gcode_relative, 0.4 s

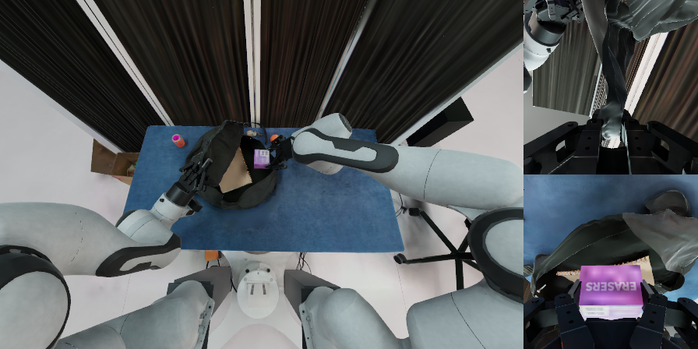R 540 -20 125, -3 67 -75, -100 -4 0, 57. L 451 190 256, 79 -57 23, 61 75 -26, 11. Camera 187 1 848, 36 0 -93, 4 -100 1

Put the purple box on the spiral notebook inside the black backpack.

T1 G91 G1 X-11.4 Y44.7 Z-18.3 A-0.1 B0.1 C3.4 S17.3
T2 G91 G1 X0.0 Y0.0 Z0.0 A0.0 B0.0 C0.0 S0.4
